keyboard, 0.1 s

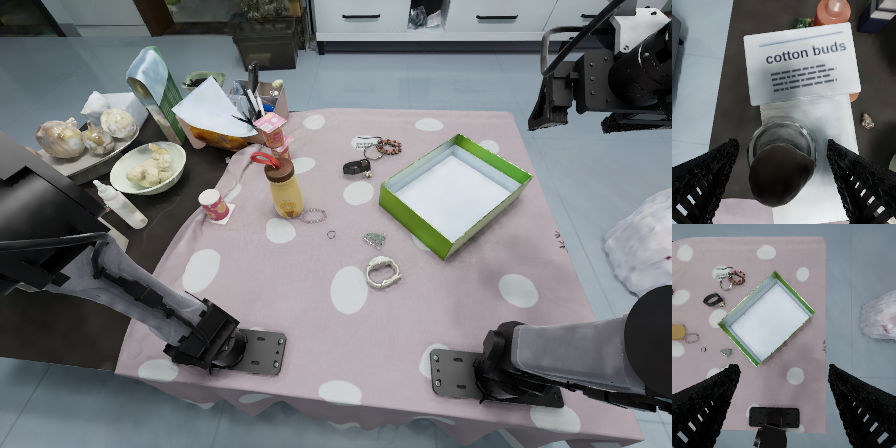R 305 247 327, 2 89 46, 99 2 -10, 94. L -590 420 259, -47 88 -2, -1 2 100, 94. Camera 551, -4 82 57, 100 5 0

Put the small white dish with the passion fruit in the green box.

L> f1 x5
